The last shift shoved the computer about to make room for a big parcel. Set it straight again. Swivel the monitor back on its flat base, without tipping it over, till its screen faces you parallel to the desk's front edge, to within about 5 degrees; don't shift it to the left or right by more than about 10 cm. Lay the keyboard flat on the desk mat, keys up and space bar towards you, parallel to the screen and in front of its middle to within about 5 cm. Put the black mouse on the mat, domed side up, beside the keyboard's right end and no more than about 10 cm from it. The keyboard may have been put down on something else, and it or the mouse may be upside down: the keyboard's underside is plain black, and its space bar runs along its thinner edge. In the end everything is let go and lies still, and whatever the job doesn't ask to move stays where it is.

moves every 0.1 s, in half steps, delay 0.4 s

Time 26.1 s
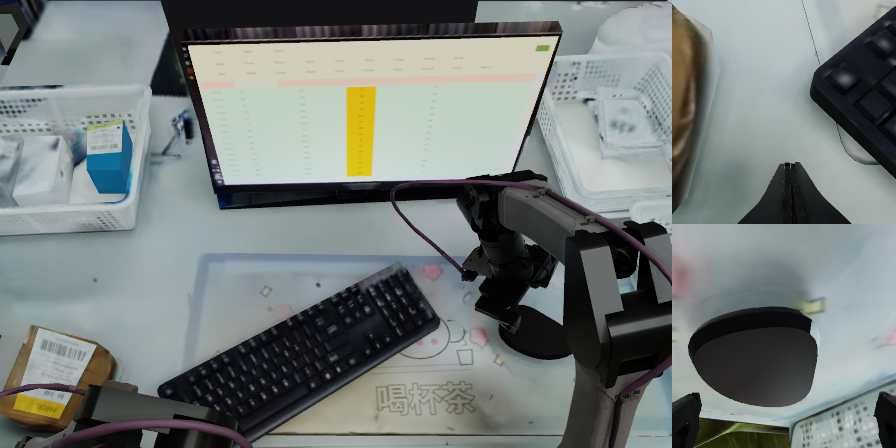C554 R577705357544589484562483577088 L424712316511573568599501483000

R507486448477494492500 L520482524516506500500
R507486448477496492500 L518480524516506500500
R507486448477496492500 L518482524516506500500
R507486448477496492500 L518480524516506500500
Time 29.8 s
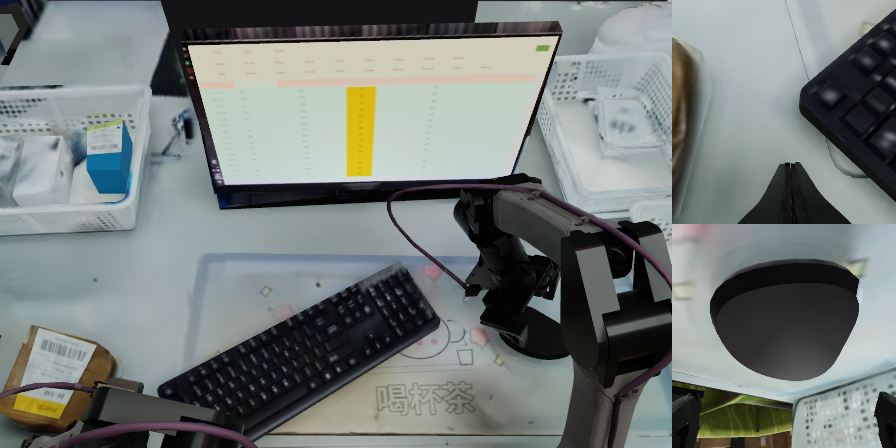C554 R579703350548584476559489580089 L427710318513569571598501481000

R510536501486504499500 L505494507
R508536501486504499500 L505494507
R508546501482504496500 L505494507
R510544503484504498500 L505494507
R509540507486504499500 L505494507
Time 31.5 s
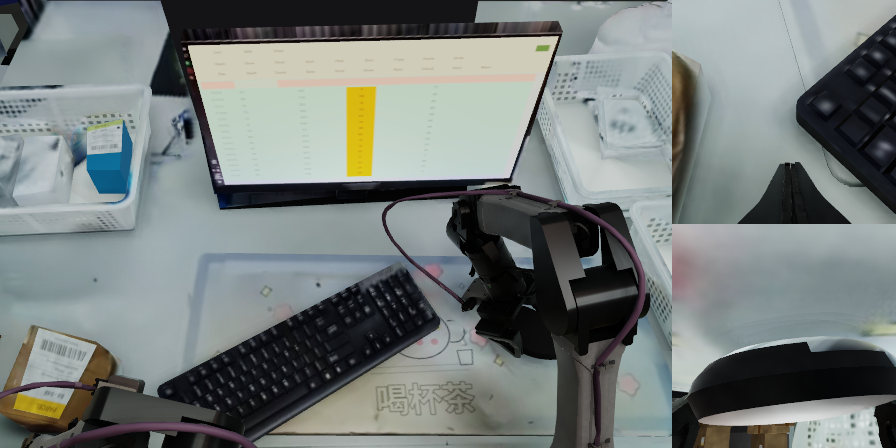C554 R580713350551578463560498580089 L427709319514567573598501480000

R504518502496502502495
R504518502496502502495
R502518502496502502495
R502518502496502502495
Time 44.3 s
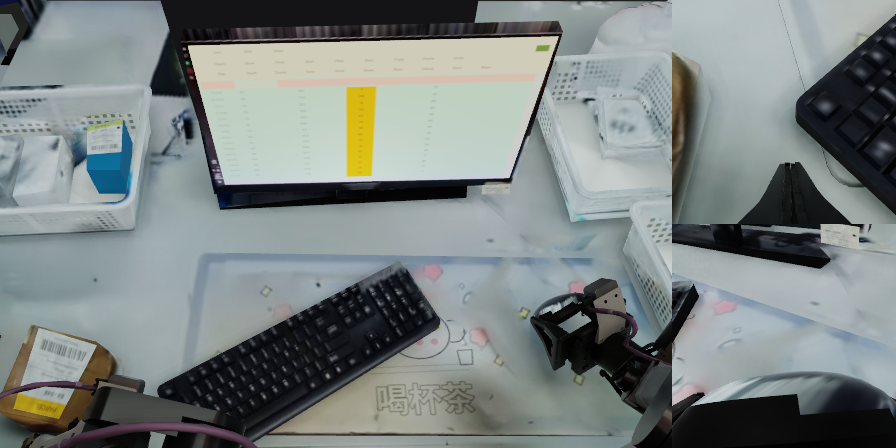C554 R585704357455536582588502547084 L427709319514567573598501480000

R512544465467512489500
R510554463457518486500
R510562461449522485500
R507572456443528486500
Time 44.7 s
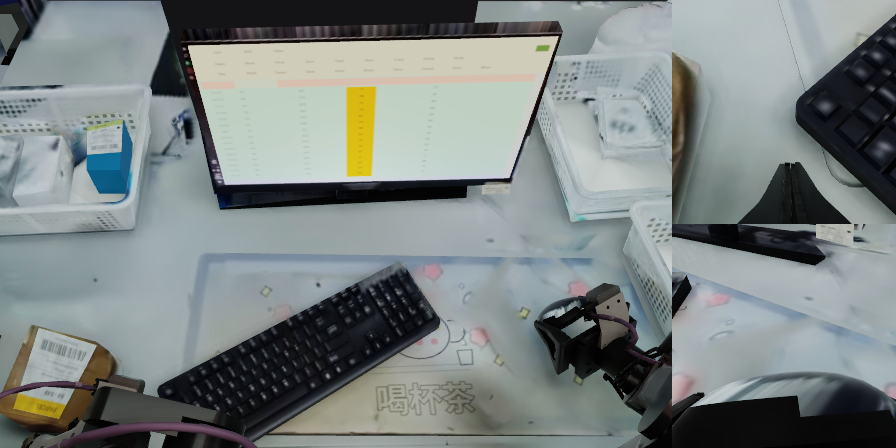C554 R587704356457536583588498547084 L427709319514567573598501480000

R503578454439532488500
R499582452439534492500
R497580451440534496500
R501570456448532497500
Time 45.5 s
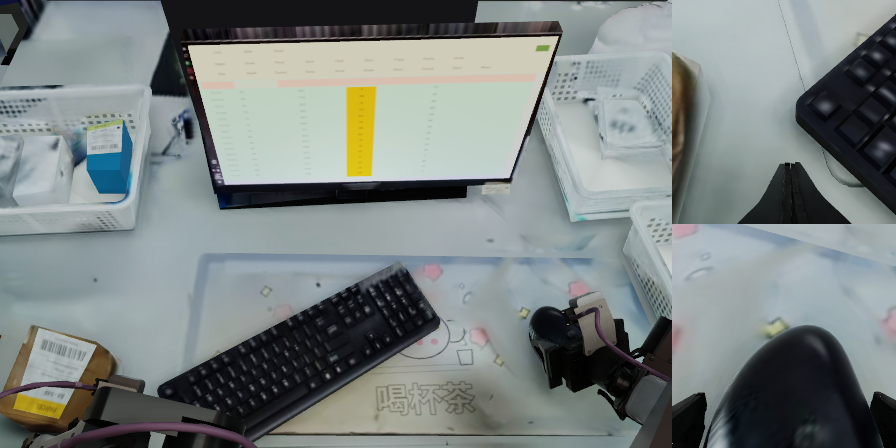C554 R587712349476564573594497533083 L427709319514567573598501480000

R502536476472516495500
R501538472472516497500
R501540470470516499500
R499536470472512499500
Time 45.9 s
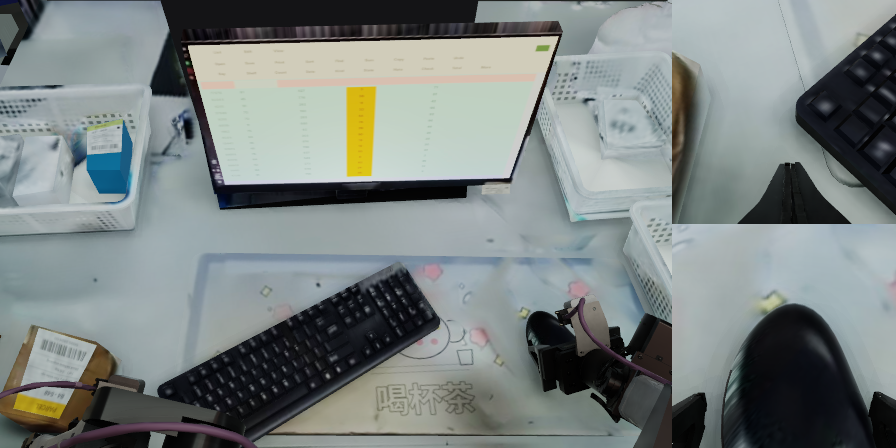C554 R587716348483571568596498526083 L427709319514567573598501480000

R501532472476510500500
R502528476480508500500
R502526478480508500500
R502526478480508500500
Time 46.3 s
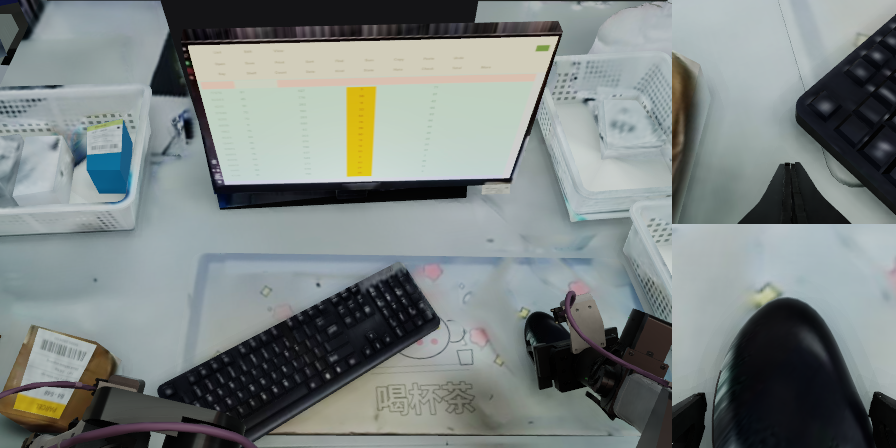C554 R587717347487575565598497522083 L427709319514567573598501480000

R502526478480506500500
R502526476482506500500
R500526476482506500500
R500526476482506500500
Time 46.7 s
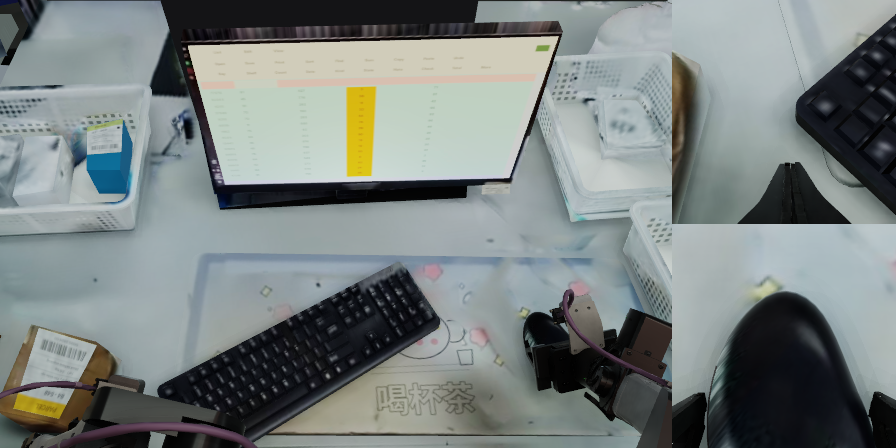C554 R587717347488576564598498521083 L427709319514567573598501480000

R502526476482506500500
R502526476482506500500
R500526476482506500500
R500526476482506500500
R500526482490506501500
R499526488498504502500
R499526488
R499524486492502503500
R500526482488504503514
R500526482486504503506
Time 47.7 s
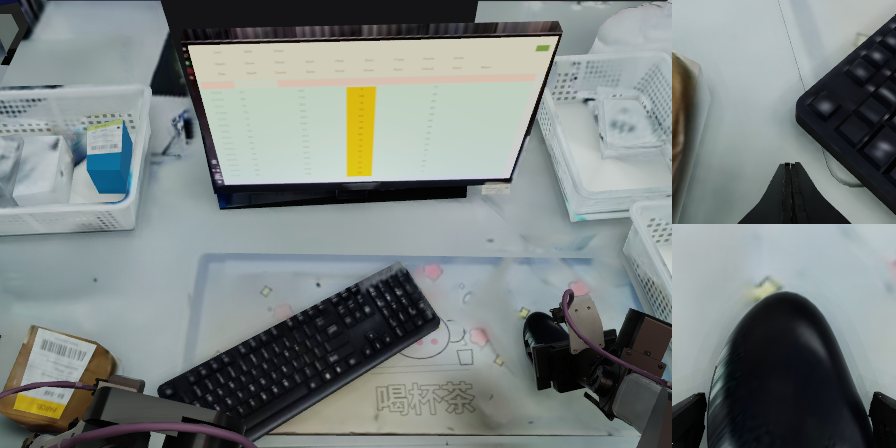C554 R587717347488575565598498521083 L427709319514567573598501480000

R500524482486504501500
R500522484488504501500
R500520484488504501500
R502520484488504501500
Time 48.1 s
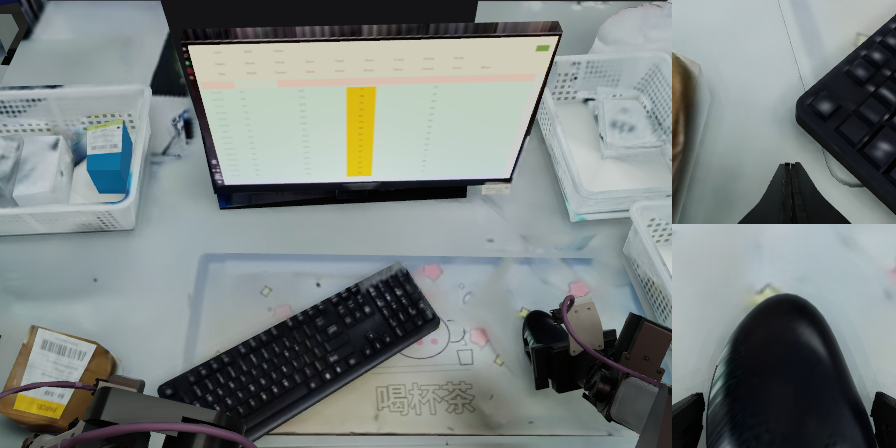C554 R587718348487573567598498521087 L427709319514567573598501480000

R502492482488504501500
R502464478488504501500
R504438476490504499500
R504428478490502499500
R479454494476498500495
R455480511462494498495
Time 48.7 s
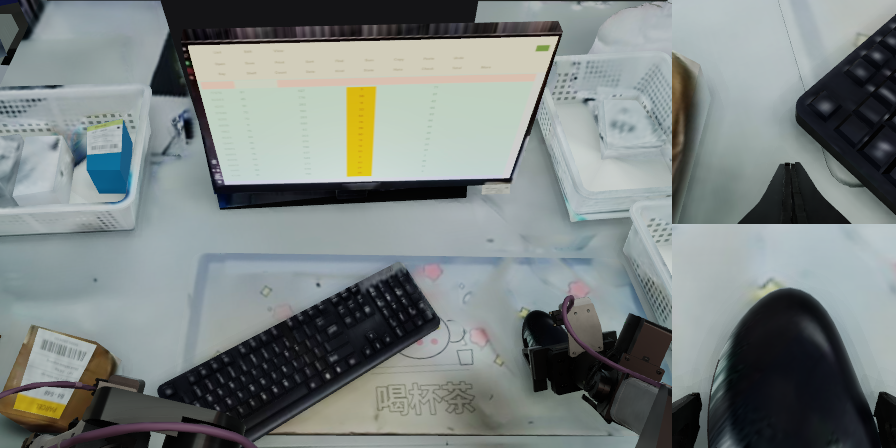C554 R586717347487574567598499521088 L427709319514567573598501480000

R443494530454492495495
R468504521461502492495
R478504522465508486495
R471506525466508482495
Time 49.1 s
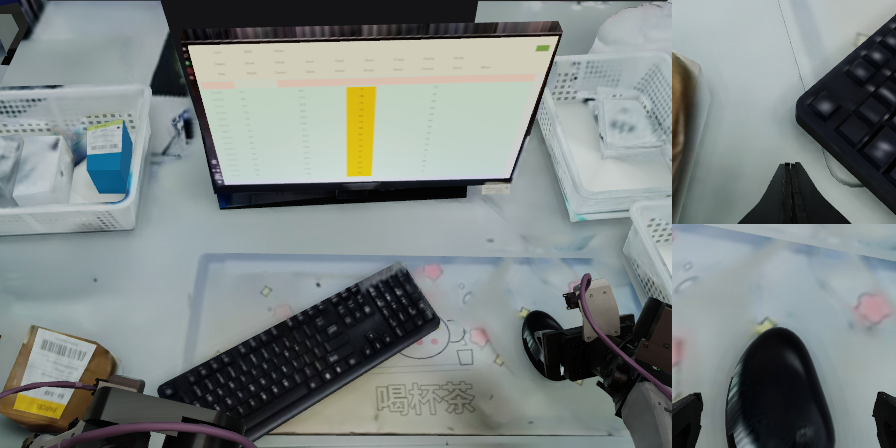C554 R586703349488572568597496522086 L427709319514567573598501480000

R456502538466504480495
R473502531472506481495
R475504526474508479495
R469508525472508477495
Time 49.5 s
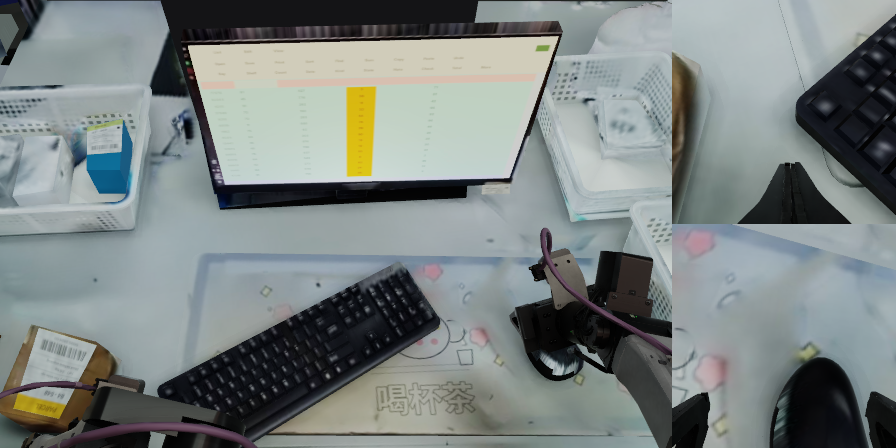C554 R576701355484581556595499530079 L427709319514567573598501480000

R452508535470504475495
R467508527476506475495
R471510523476508475495
R468512519477508473495
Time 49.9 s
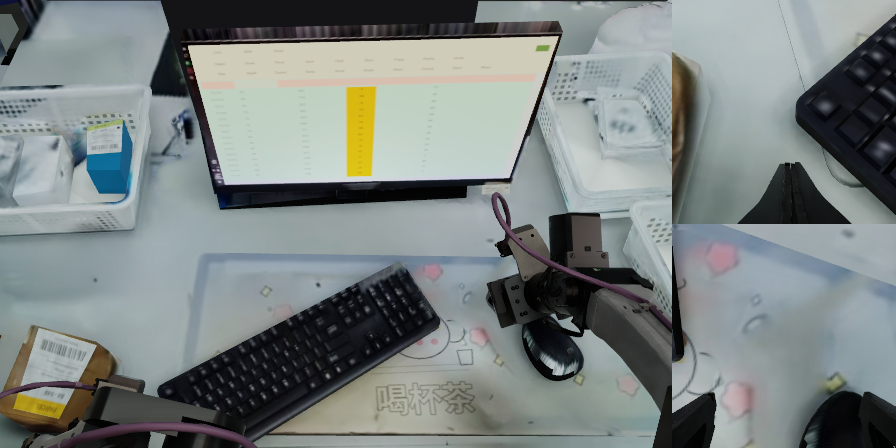C554 R567700362486588546594497533072 L427709319514567573598501480000

R453512529475504471495
R466512521479504474495
R468512517479506472495
R466514515479506470495
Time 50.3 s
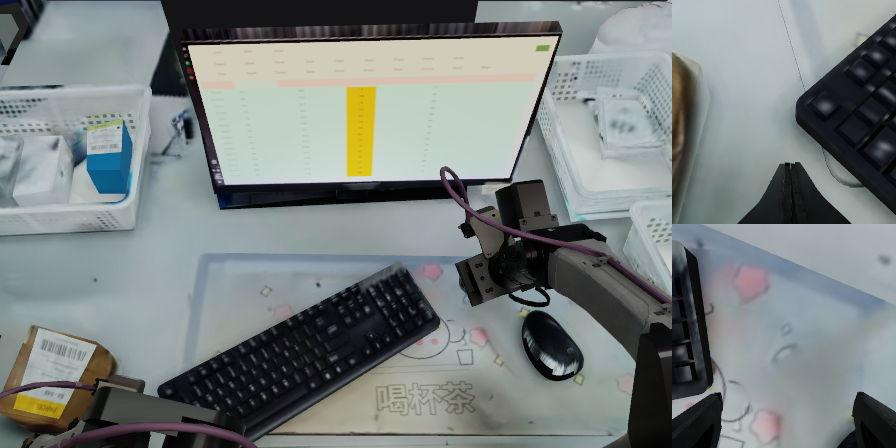C554 R557699368490592538593495536065 L427709319514567573598501480000

R450514521477502467495
R465516510481502472495
R469518507481504470495
R467518505481504468495
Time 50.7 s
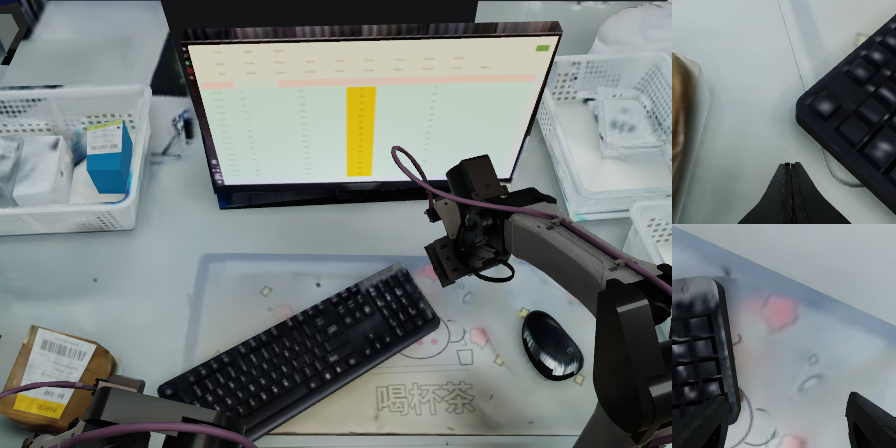C554 R546699375495595531592492538058 L427709319514567573598501480000

R452518517481502466495
R468520503483500470495
R474526495483500468495
R483528492481502466495
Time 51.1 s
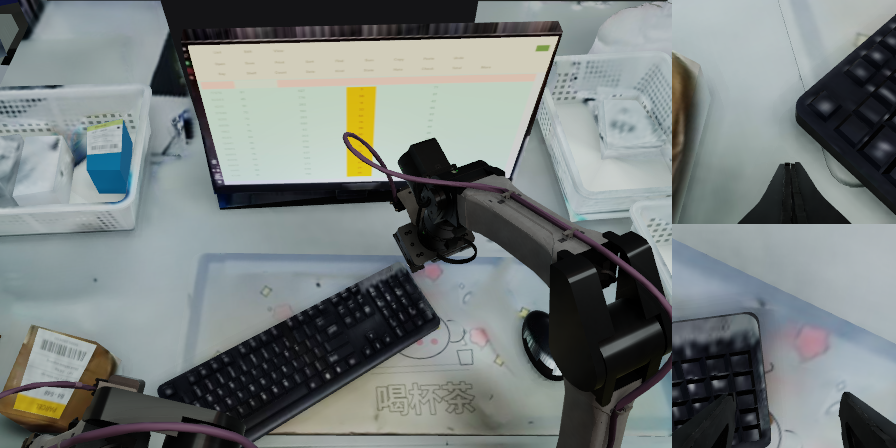C554 R535699380501597525591489540052 L427709319514567573598501480000

R476528503485500466495
R484528494487500469495
R500532484485500468495
R509532487487500469495
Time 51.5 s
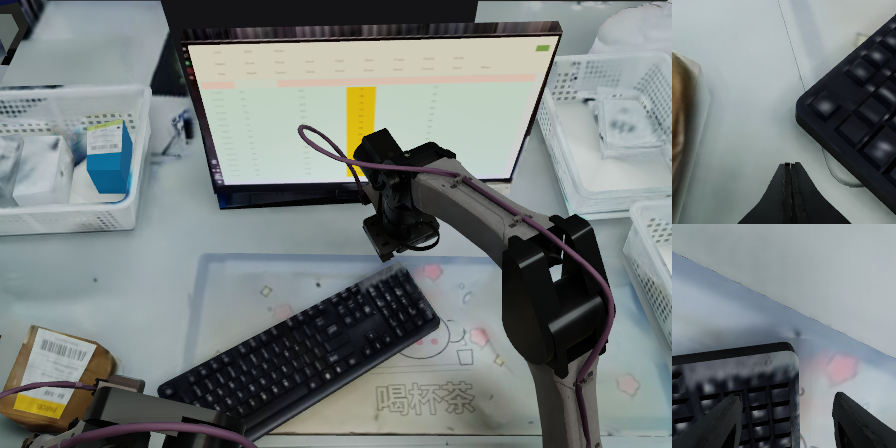C554 R525700384506598520590486542045 L427709319514567573598501480000

R509534493489500469495
R509536489489500471495
R511532487491498471495
R513528487491498473495
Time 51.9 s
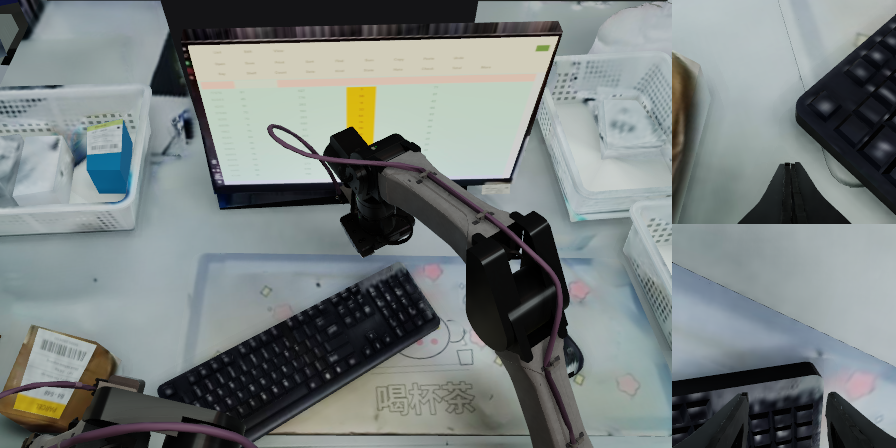C554 R518703386511598517588483544038 L427709319514567573598501480000

R513526489493498473495
R511526491493498475495
R513528489493498475495
R517524488493498475495
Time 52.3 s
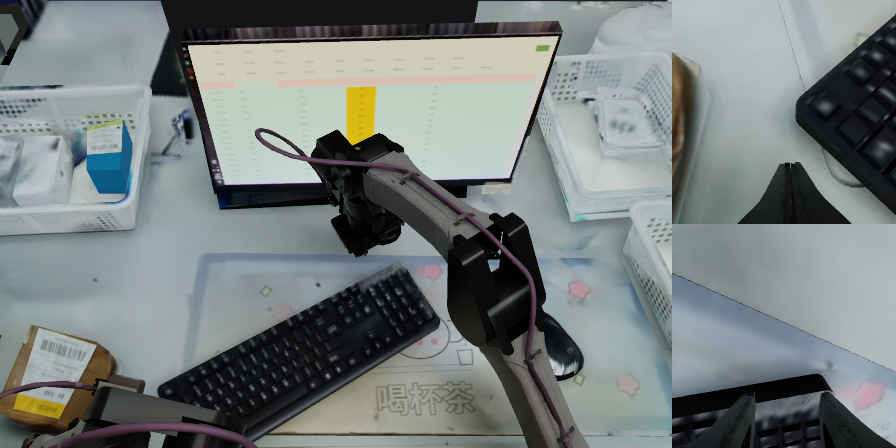C554 R515706387515598514588480544031 L427709319514567573598501480000

R522520486495498475495
R524516486494498477495
R524516486496498477495
R521516488496498479495
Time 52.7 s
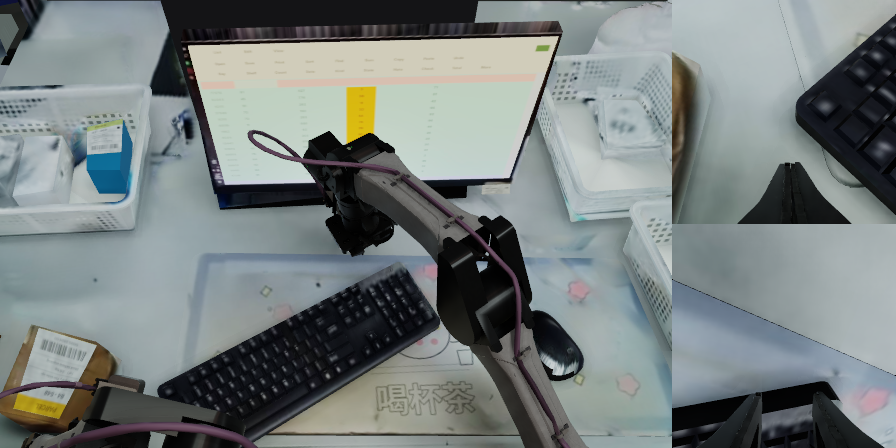C554 R513707388516598513587479544025 L427709319514567573598501480000

R521516488496498479495
R521516488496498479495
R521516488496498479495
R521516488496498479495
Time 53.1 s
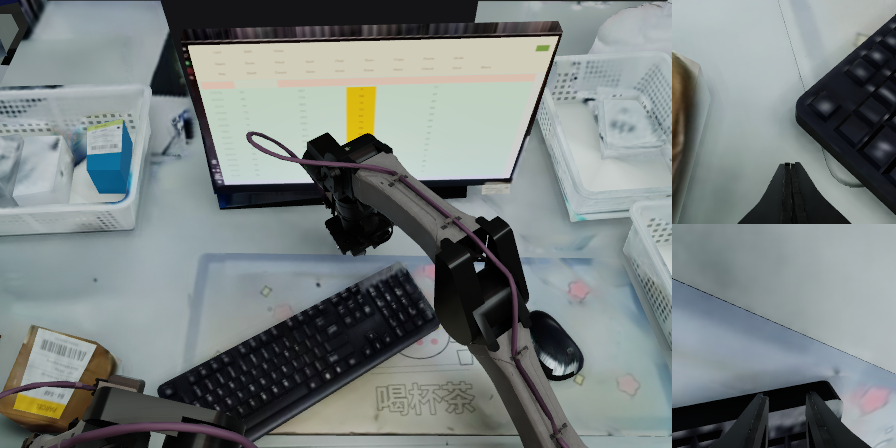C554 R514708387517598512587479545018 L427709319514567573598501480000

R521516488496498479495
R517514490496498481495
R513510493497500486495
R510504497499500492500
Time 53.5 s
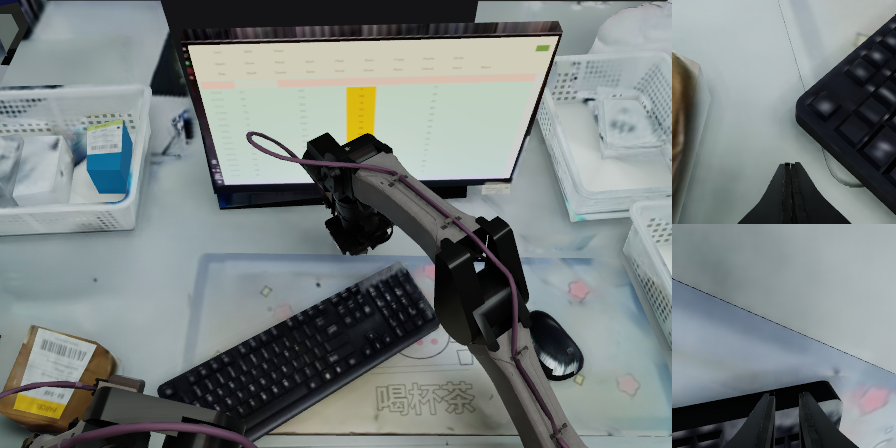C554 R514708387518598512587478545011 L427709319514567573598501480000

R508498501
R506496501
R506496501
R506496503
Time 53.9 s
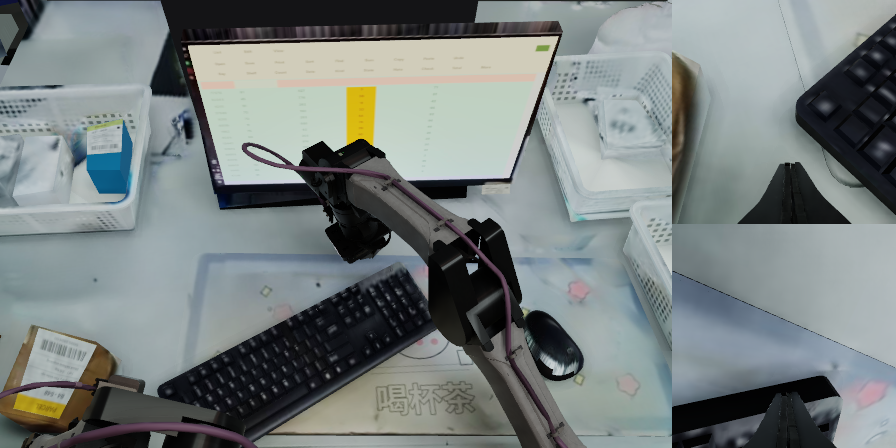C554 R515710386525596510585473546000 L427709319514567573598501480000

R506496503
R506496503
R504498502
R504496502
R504496502
R504498502
R506498503
R506498503
R506514501498500496500 L506516499495504487500
R506532499495500493500 L512530497493508473500
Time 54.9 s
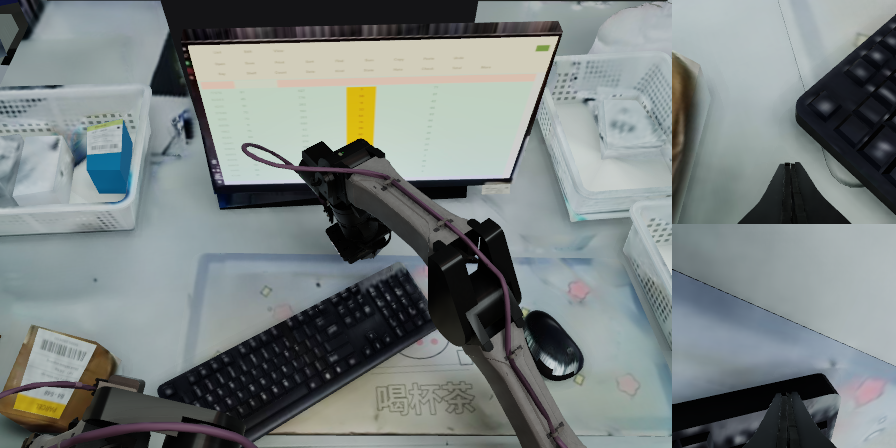C554 R516710386525596510585473546000 L427709319514567573598501480000

R508544497493500491500 L519540496492510465500
R508550497493500491500 L515538495492512465500
R506538499495500493500 L513530495493510475500
R506524501 L511524495494510479500
R506514497 L514514497495508489500
R509508493 L518508502495506493500
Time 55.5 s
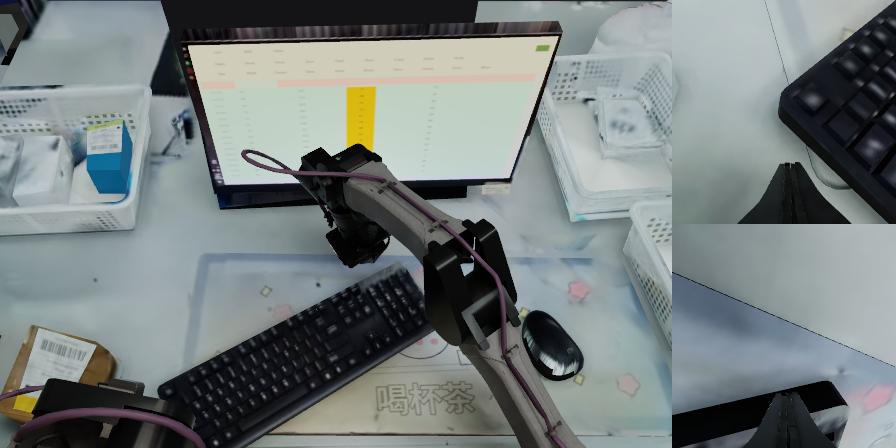C554 R516715385528596507584472547000 L430715319528565570596483477000

R528504481495504493500 L532496517499508492500
R541490474493508493500 L545488531504508484500
R564490466489514493500 L540488542503512488500
R581490458487518493500 L531490549505514490500
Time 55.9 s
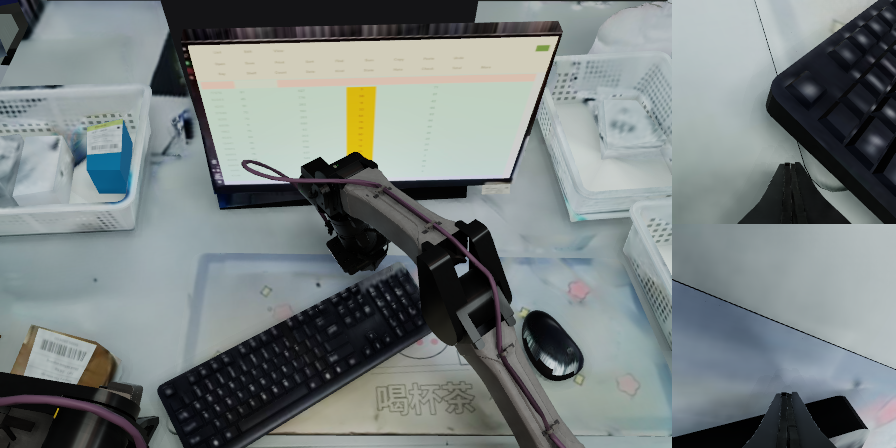C554 R517720383530595504583472548000 L432717319536564568593476474000

R596492450485524492500 L539492554503520490500
R500500500500500500500 L500500500500500500500
R500500500500500500500 L500500500500500500500
R483498508 L495500485498492498500
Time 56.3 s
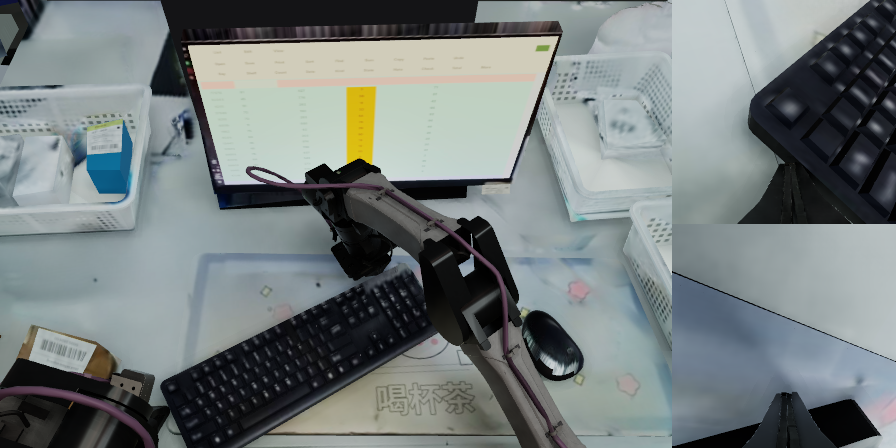C554 R520720382531595505584471545000 L436717323541563566591475467000

R497498494 L505500492
R502496496 L509500495
R504494498 L507500495
R502494498 L507500495
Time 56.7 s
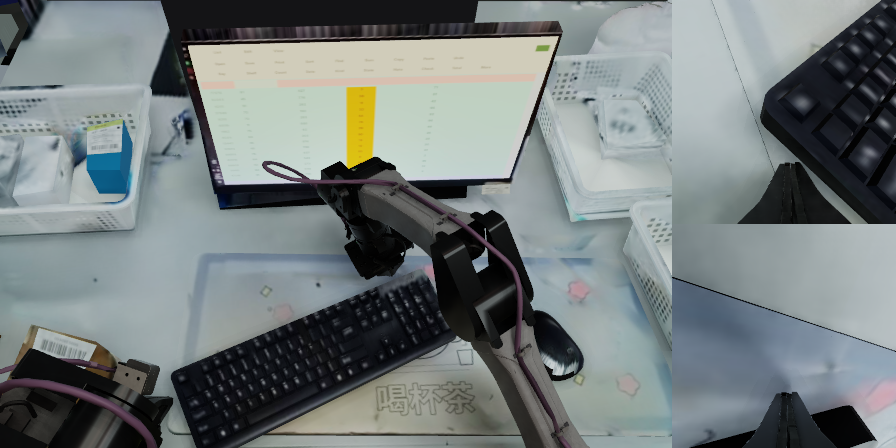C554 R524720382531595503587471541000 L436716326542563565591476465000

R502494498 L507500495
R502494500 L507500495
R508490497502502502500 L507506493496502496500
R515486493502506502500 L507512489492504495500
R538486478494510499500 L525508511497510492500
R562486460486514497500 L541502532499514488500
R580488448481518494500 L553496552504516484500
R576488450481516492500 L544494545504510484500
